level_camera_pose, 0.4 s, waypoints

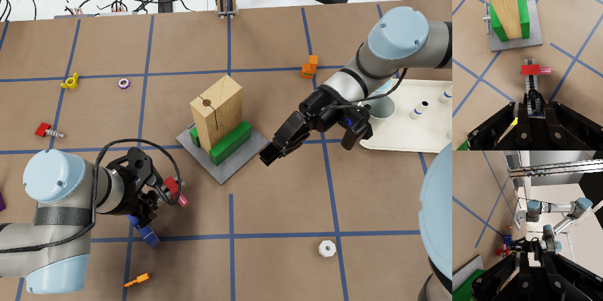R 52 590 253, -77 14 -63, -11 -99 -9, 22. L -206 736 205, 20 97 14, 59 -1 -81, 27. Camera 809, -4 91 41, 100 4 0
R513648313423514437489401491022 L448684301520597514559499419027

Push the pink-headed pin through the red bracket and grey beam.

R513648313423515437489401491022 L448685301520597514559499419000
